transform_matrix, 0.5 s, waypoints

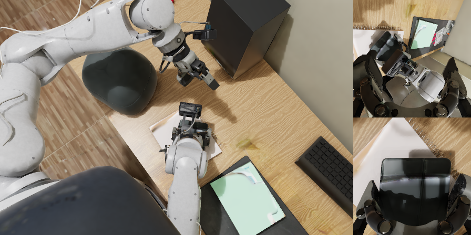R 380 143 30, 41 36 -84, 69 -72 3, 116. L 452 202 233, 18 -68 -71, 18 -68 71, 100. Camera 210 4 974, 16 21 -96, 80 -60 0
right matrix: 0.594 0.694 0.406 0.380 0.594 -0.719 0.360 0.143 0.542 0.027 -0.840 0.030; gripper: 0.116
left matrix: 0.967 0.182 0.177 0.452 0.254 -0.684 -0.684 0.202 -0.003 0.707 -0.708 0.233; gripper: 0.100

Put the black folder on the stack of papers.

right matrix: 0.583 0.708 0.399 0.374 0.608 -0.706 0.364 0.153 0.539 0.030 -0.842 0.017; gripper: 0.095
left matrix: 0.967 0.182 0.176 0.452 0.253 -0.684 -0.684 0.202 -0.004 0.706 -0.708 0.233
